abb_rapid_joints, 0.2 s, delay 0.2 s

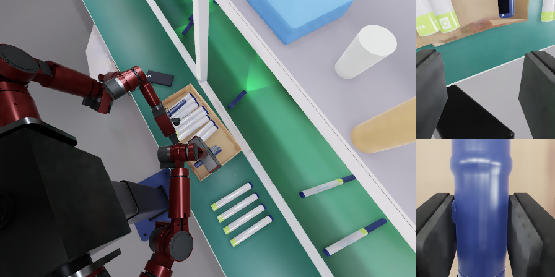R joints 158 -127 18 28 41 -80 -122, 458 -16 60, 27 4 -96, 11 -99 -1, 26. L joints -115 -89 141 -119 -40 95 -69, 354 104 160, 2 -62 -79, -7 -78 62, 39. Camera 344 -169 940, 16 25 -96, 87 -49 2
T_ROB_R: MoveAbsJ [158.2,-126.8,18.0,28.3,41.1,-79.8,-122.2], vmax, fine, tool0;
T_ROB_R: g_MoveTo 25.8;
T_ROB_L: MoveAbsJ [-115.1,-89.3,141.3,-119.2,-39.8,95.4,-68.9], vmax, fine, tool0;
T_ROB_L: g_MoveTo 38.8;

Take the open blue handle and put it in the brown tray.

T_ROB_R: MoveAbsJ [157.8,-126.9,18.0,27.9,40.9,-79.2,-122.1], vmax, fine, tool0;
T_ROB_R: g_MoveTo 20.6;
T_ROB_L: g_MoveTo 37.7;
